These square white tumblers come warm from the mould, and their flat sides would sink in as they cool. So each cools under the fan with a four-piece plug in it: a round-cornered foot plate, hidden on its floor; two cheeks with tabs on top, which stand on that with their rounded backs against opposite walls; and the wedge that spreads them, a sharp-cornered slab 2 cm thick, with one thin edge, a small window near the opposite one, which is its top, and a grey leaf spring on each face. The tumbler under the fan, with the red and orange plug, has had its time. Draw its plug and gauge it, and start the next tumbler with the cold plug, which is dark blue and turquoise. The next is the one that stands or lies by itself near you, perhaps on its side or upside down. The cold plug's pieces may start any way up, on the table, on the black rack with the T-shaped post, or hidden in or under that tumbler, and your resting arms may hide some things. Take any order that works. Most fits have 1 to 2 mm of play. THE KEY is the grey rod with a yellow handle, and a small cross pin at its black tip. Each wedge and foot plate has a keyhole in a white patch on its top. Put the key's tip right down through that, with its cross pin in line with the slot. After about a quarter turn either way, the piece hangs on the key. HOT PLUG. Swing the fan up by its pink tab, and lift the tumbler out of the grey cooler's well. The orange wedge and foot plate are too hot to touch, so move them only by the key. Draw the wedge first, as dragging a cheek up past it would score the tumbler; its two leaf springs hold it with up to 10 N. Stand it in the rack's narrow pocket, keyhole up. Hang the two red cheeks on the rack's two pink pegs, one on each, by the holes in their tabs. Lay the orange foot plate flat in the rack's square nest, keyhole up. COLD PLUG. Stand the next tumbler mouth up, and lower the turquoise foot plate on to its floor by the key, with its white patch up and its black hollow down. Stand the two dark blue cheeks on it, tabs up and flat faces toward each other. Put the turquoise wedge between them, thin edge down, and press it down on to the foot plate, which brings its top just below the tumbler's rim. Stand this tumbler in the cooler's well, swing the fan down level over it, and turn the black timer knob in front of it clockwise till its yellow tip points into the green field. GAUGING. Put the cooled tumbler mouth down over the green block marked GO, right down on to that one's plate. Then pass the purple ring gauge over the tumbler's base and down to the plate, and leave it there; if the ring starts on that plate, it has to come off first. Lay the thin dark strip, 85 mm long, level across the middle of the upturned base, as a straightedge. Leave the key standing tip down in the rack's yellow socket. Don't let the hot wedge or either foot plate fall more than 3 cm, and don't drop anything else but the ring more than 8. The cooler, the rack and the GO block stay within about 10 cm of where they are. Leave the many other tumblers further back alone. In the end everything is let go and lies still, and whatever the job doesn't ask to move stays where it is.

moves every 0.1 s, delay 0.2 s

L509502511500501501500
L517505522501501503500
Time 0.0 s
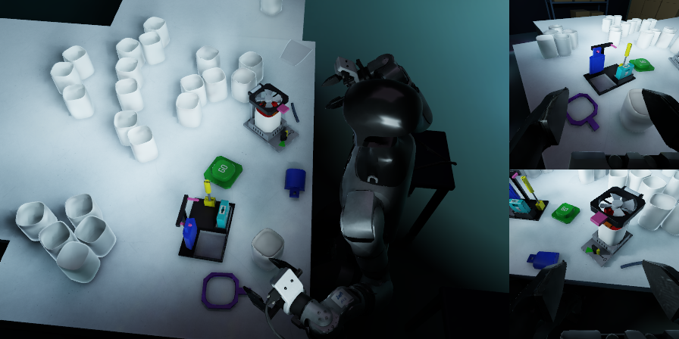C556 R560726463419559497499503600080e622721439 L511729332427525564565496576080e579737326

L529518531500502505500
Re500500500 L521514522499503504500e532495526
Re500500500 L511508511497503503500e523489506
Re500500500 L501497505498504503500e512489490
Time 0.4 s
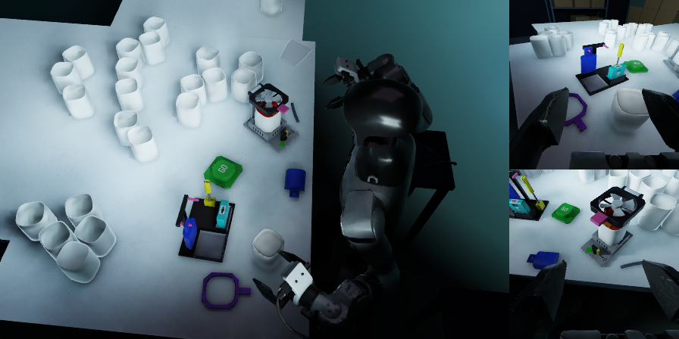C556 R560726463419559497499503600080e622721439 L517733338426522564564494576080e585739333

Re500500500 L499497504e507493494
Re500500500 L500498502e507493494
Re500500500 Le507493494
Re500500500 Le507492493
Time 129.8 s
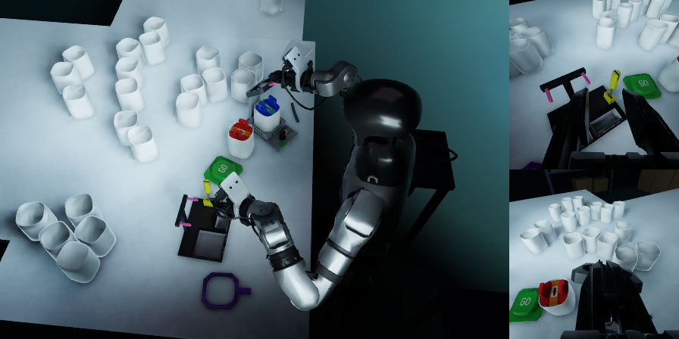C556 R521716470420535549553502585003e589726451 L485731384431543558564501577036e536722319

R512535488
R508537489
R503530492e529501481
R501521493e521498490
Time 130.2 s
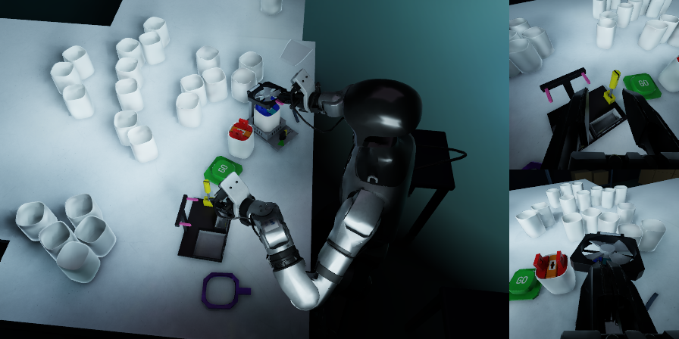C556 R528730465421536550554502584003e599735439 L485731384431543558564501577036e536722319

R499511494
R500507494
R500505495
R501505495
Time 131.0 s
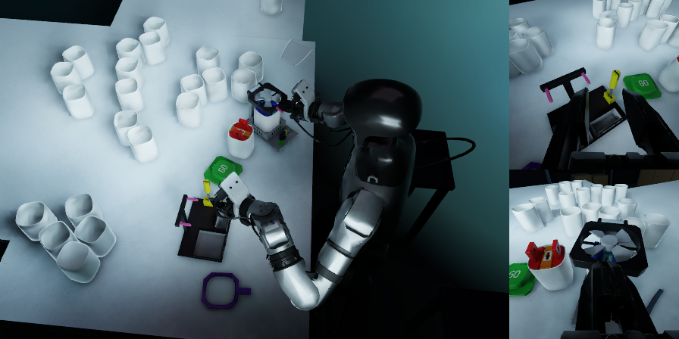C556 R528736464420533551554500584003e606735435 L485731384431543558564501577036e536722319

R501505497
R501504498
R501504499
R505499497
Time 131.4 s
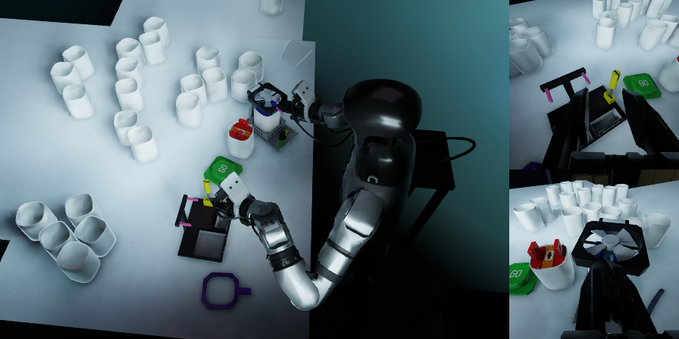C556 R528736464420533550553500585003e606735435 L485731384431543558564501577036e536722319

R509495494
R514487491
R516481491
R519491490500499500500
R521506489499497499500e537480494
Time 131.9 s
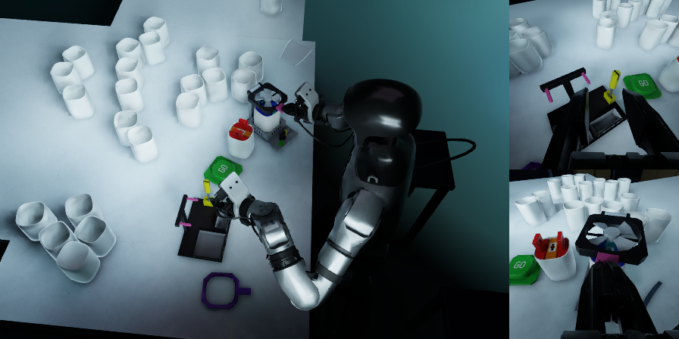C556 R531736461421537549552499585003e609734434 L485731384431543558564501577036e536722319

R516524490499494500528
R508534493499492502528
R504548500500493500516
R503556503500493498500
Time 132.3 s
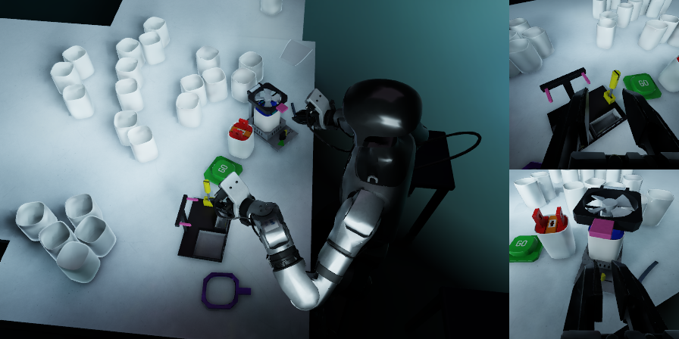C556 R540744457422544544549500587021e619729431 L485731384431543558564501577036e536722319

R496549505500494498500
R490541508500495499500
R490521507
R496508505
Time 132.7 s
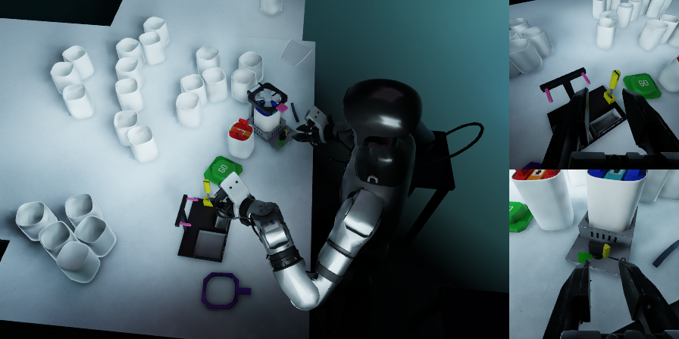C556 R540764458420549536541501591029e620730427 L485731384431543558564501577036e536722319

R498497503
R497494503502500502500
R497495503
R497494503
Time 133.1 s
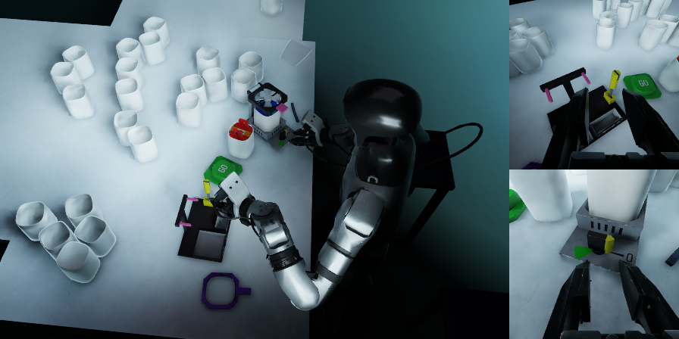C556 R539768459420550535541501591029e618731427 L485731384431543558564501577036e536722319

R497495503
R498496502
R499497502
R500498501
hold
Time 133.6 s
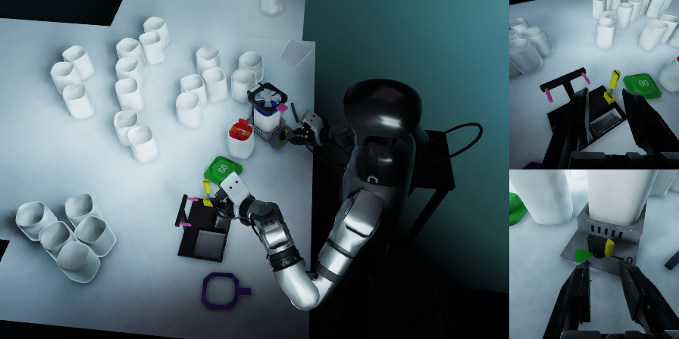C556 R539767459420548535540501591029e618731428 L485731384431543558564501577036e536722319

hold
hold
hold
hold
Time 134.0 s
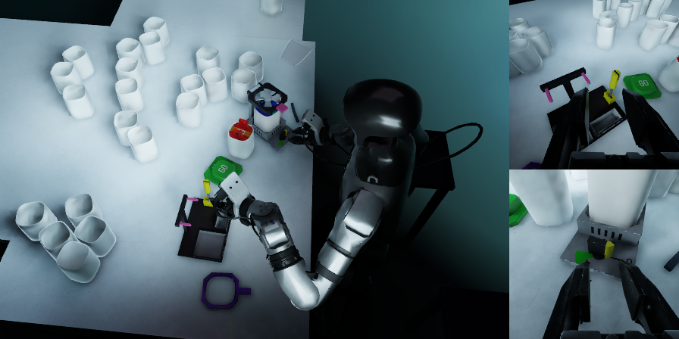C556 R538766459419548535540501591029e617732428 L485731384431543558564501577036e536722319

R496503502500501500500
R491505505
R488506506
R490506505
R491505504
R491504504
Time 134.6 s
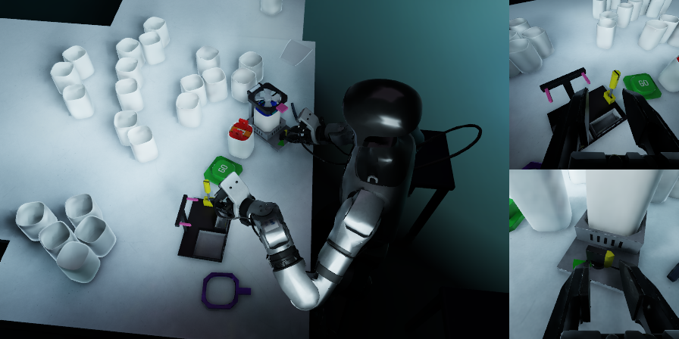C556 R535767461419547536541500591029e615733429 L485731384431543558564501577036e536722319

R491503504
R492502505
R495501504
R498501503
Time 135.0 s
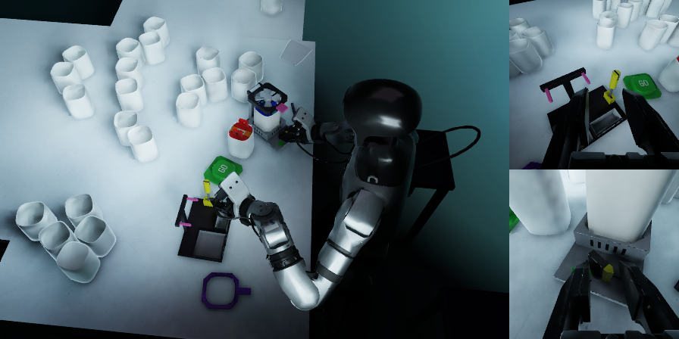C556 R532767462419547536540500591029e612734430 L485731384431543558564501577036e536722319

R505501499
R510501495
R513500493
R510498491
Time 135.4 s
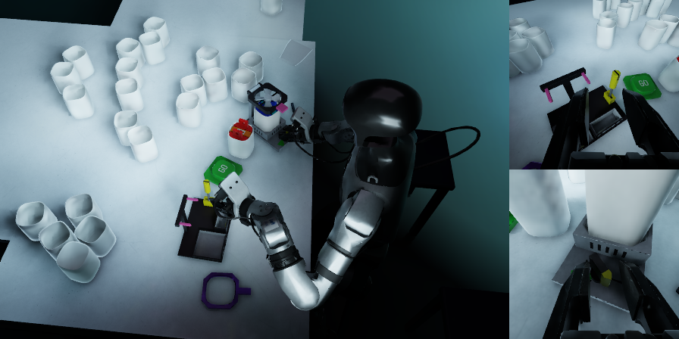C556 R532768462420548536541500591029e612734431 L485731384431543558564501577036e536722319

R503498488
R497499486
R494500486
R494501488
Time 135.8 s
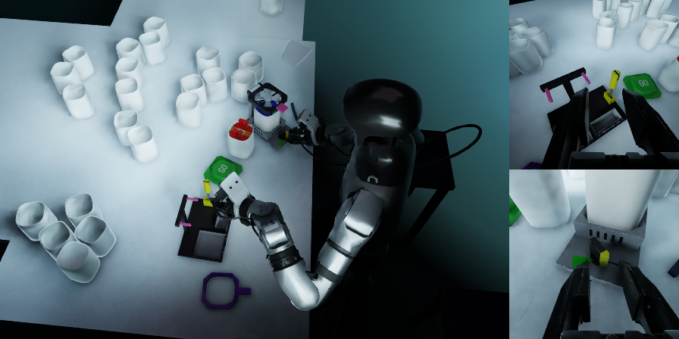C556 R536767459420548536541500591030e615733428 L485731384431543558564501577036e536722319

R494501489
R494501489
R493500489
R492500488
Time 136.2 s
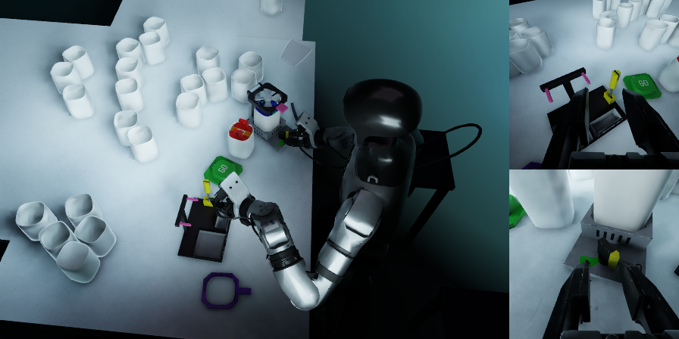C556 R535767458421548539543499590030e615734427 L485731384431543558564501577036e536722319

R492500489
R492500490
R493500491
R495500492
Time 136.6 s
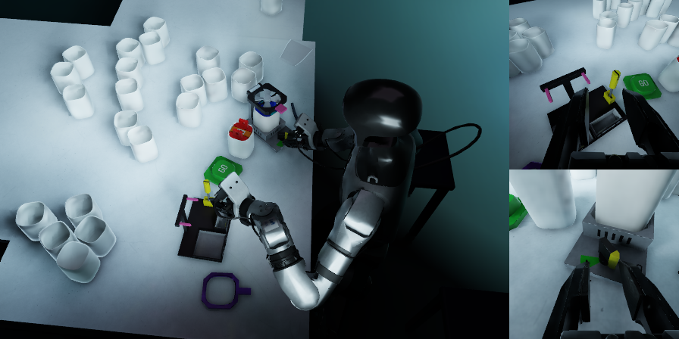C556 R534768457421548539543498590030e614734427 L485731384431543558564501577036e536722319

R495500492
R495500493
R496500493
R497500494
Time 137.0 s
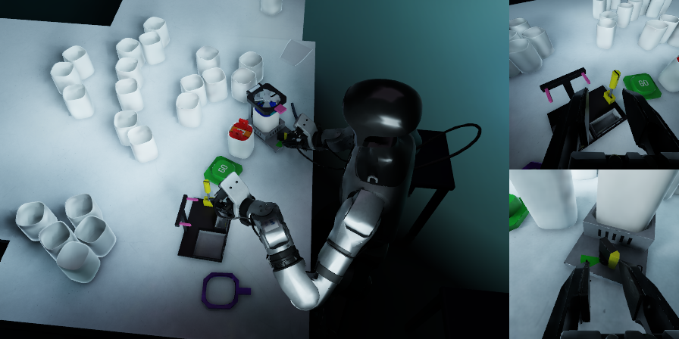C556 R534768457421548539543498590030e614734427 L485731384431543558564501577036e536722319

R498500496
R498500497
hold
hold
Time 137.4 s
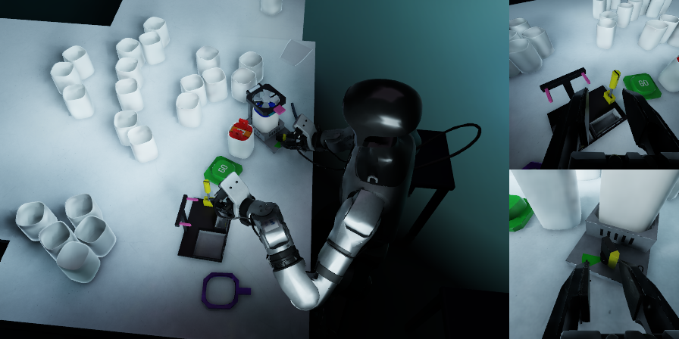C556 R533767455420548537542500591030e614734427 L485731384431543558564501577036e536722319

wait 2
R501500503500498500500
R501500506500496500500
R498500508500492500500
R494500512500491500500
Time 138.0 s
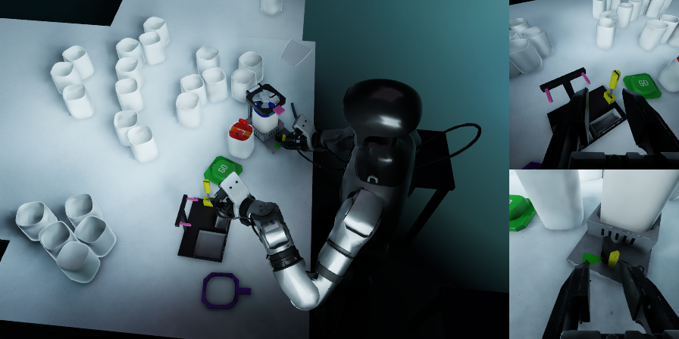C556 R532767455419548535540500592030e613734427 L485731384431543558564501577036e536722319

R491499512500491500494
R492500512500492500494
R494501511500495500486
R495501509501497500489
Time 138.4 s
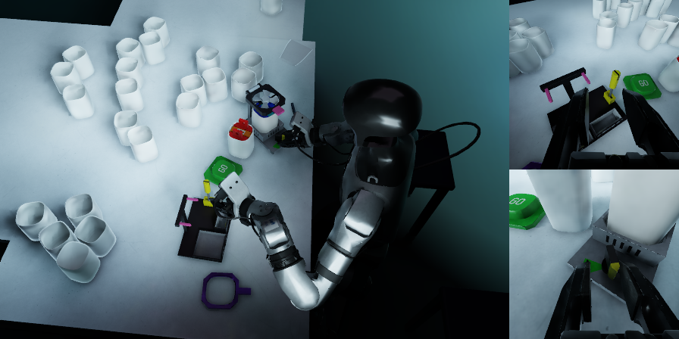C556 R529767456415548523527501596027e612733432 L485731384431543558564501577036e536722319

R498500508501500500480
R500499505501500500485
R500499504500501500493
R500499504500501500493
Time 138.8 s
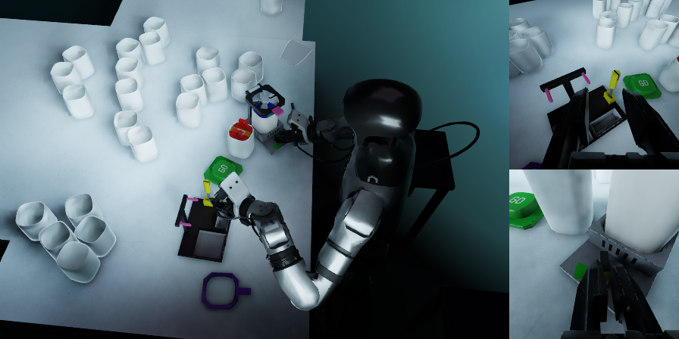C556 R527768458414548520523500597008e610733435 L485731384431543558564501577036e536722319

R501499504500501500493
R501499505500507499493
R501499505500513498493
R502500506500521498493
R502500505500524499493
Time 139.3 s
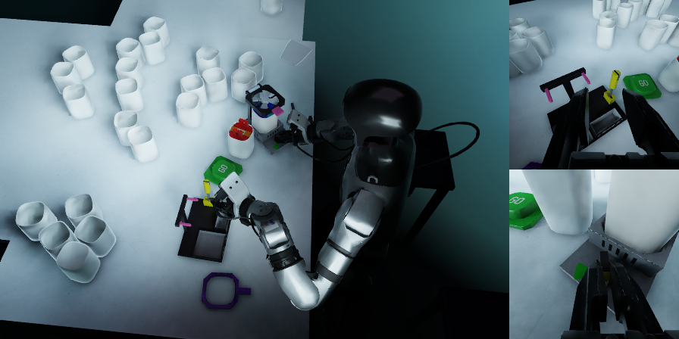C556 R527768458415548522526501597008e610734434 L485731384431543558564501577036e536722319

R502499505500525499493
R503499506501524499493
R503499505502516499493
R502499504502508499493
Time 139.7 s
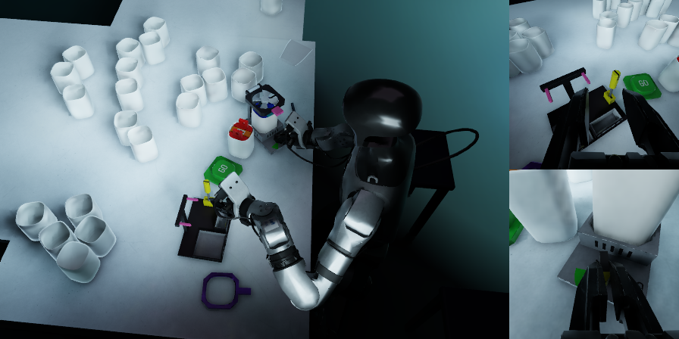C556 R527768458424549543550503586008e607737428 L485731384431543558564501577036e536722319

R502499504503503499493
R502499503502502499493
R502499503
R502499503
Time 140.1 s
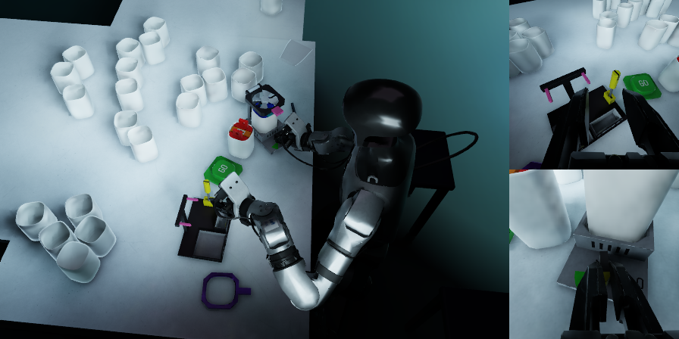C556 R527768458428550549558502582008e605739425 L485731384431543558564501577036e536722319

R502499503
R501499503
R501499502
hold
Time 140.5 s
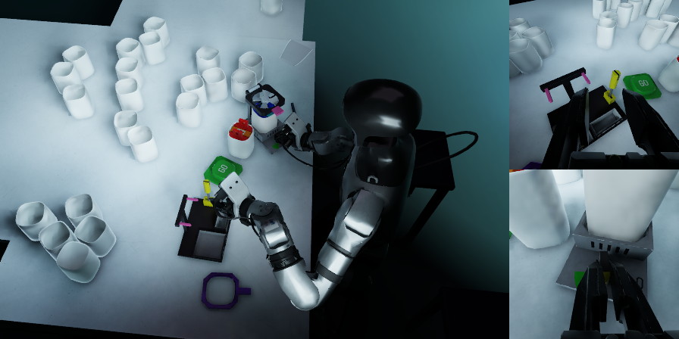C556 R528768459429550550558501581008e605739424 L485731384431543558564501577036e536722319

hold
hold
hold
Re503495514
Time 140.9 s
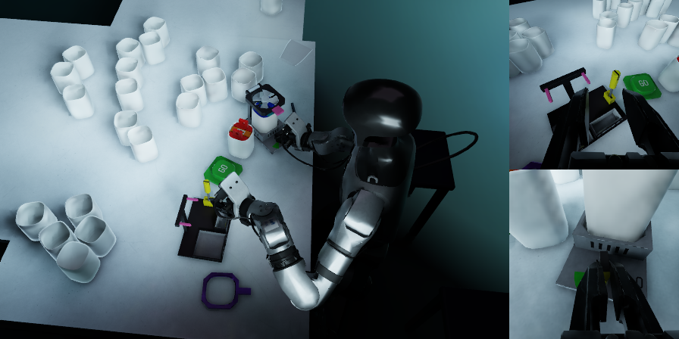C556 R528768459430550551559501581008e605738426 L485731384431543558564501577036e536722319

Re505490528
Re504485537
R498500498e499483537
R498500498e495480539
Re491477540
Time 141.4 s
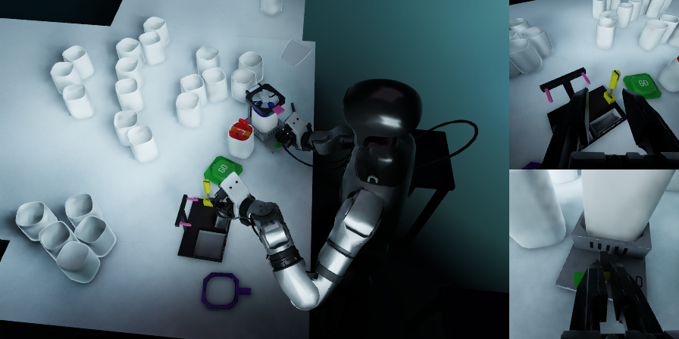C556 R528768459430550552559499581008e606736433 L485731384431543558564501577036e536722319

R502501503e487475540
R504501505e487477533
R505501506
R505501507501503499493
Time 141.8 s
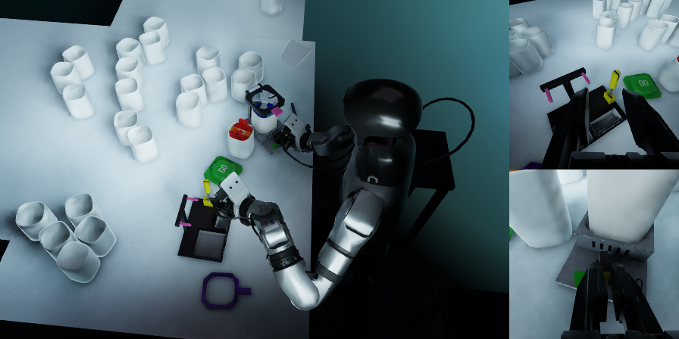C556 R527768458429549550557500582008e604730443 L485731384431543558564501577036e536722319

R505501508502502498493
R504501508502501498493
R503501506
R502500505
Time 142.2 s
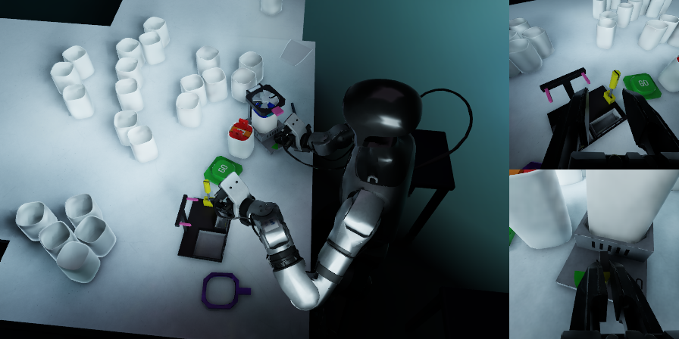C556 R527767458429549550558501581008e602728447 L485731384431543558564501577036e536722319

R502500503
R501500503
R501500502
hold
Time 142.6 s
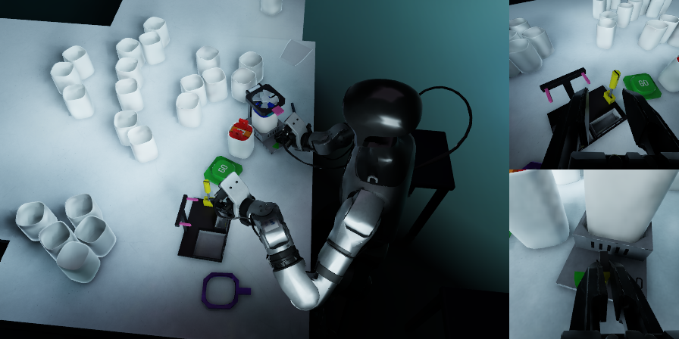C556 R528768459429549551559501581008e602727448 L485731384431543558564501577036e536722319

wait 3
R501500501500504500493
R501500502500507500493
R503500505500515500493
R504501506500520500493
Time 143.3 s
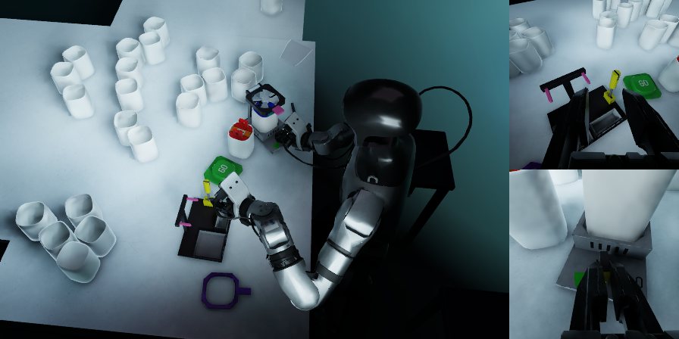C556 R528768460432549554562500579008e601728447 L485731384431543558564501577036e536722319

R505501507501524500493
R507501508501524500493
R508501509502525499493
R510501510502525499493
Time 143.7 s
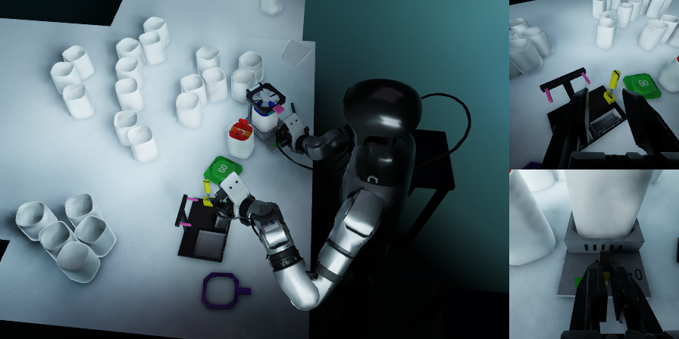C556 R529768461446549569579502561008e597733443 L485731384431543558564501577036e536722319

R508501509501525499493
R509501509501525499493
R507501506502525498493e478512474
R505501503502525499493e476511470
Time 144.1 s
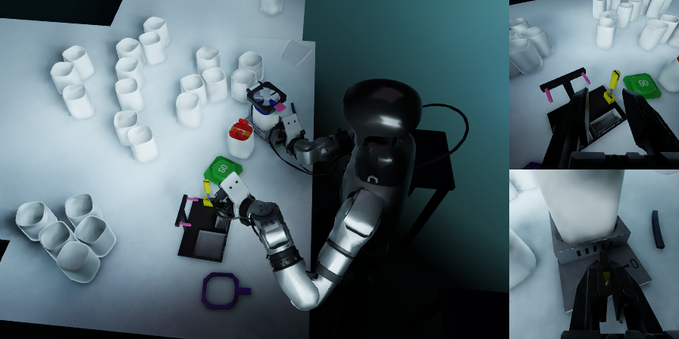C556 R531768463467549580593502537008e591737437 L485731384431543558564501577036e536722319

R504500502502524498493
R504501501502523498493
R504501500502518498493
R503500500502514497493
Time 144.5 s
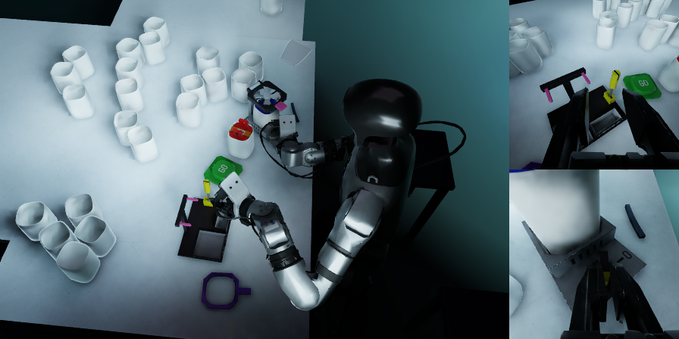C556 R532768464493549587600502506008e582740428 L485731384431543558564501577036e536722319

R502501499501506497493
R502501499501502497493
R500500498501498498523
R499500497501497498523
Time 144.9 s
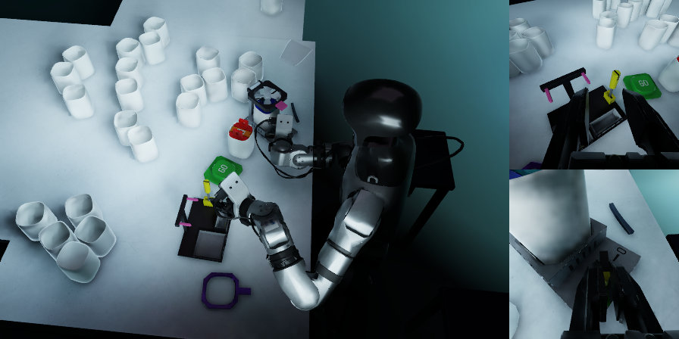C556 R533768465509549587599502489008e576740422 L485731384431543558564501577036e536722319

R498501495501497498517
R496501494500496498500
R496501494500497498500
R497501496500497498500
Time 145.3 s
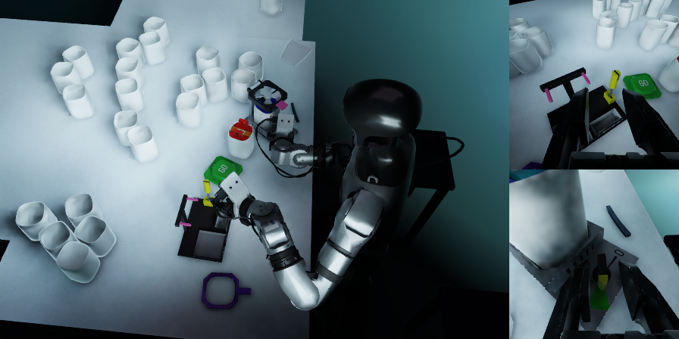C556 R534767466509548587599502488029e576740422 L485731384431543558564501577036e536722319

R499501498
hold
hold
hold
